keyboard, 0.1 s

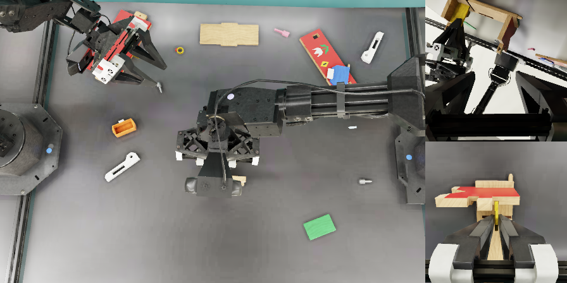R -3 749 141, -2 97 -25, -100 0 7, 3. L -126 684 316, 75 48 -46, 27 42 87, 49. Camera 812, -1 97 25, 100 1 0

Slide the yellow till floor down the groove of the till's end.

R> a1 z12
